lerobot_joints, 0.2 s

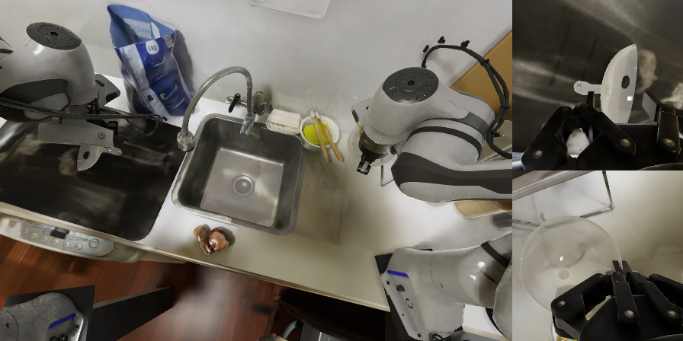R joints 37 -16 -12 -163 -31 138 -5, 311 -381 301, 4 -30 -95, -81 55 -21, 7. L joints 1 12 -18 -136 32 135 -45, 455 390 272, -3 34 -94, -1 94 34, 70. Camera 73 2 885, 38 -10 -92, -12 -99 6
{"right_j1.pos": 37.1, "right_j2.pos": -15.8, "right_j3.pos": -12.3, "right_j4.pos": -163.5, "right_j5.pos": -31.3, "right_j6.pos": 138.0, "right_j7.pos": -4.6, "right_grip.pos": 8, "left_j1.pos": 0.8, "left_j2.pos": 11.7, "left_j3.pos": -18.2, "left_j4.pos": -136.4, "left_j5.pos": 31.6, "left_j6.pos": 134.7, "left_j7.pos": -44.5, "left_grip.pos": 79}

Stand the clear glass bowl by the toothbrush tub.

{"right_j1.pos": 37.0, "right_j2.pos": -15.6, "right_j3.pos": -13.8, "right_j4.pos": -163.0, "right_j5.pos": -29.5, "right_j6.pos": 138.1, "right_j7.pos": -7.9, "right_grip.pos": 0, "left_j1.pos": 0.8, "left_j2.pos": 11.7, "left_j3.pos": -18.2, "left_j4.pos": -136.4, "left_j5.pos": 31.6, "left_j6.pos": 134.7, "left_j7.pos": -44.5, "left_grip.pos": 79}
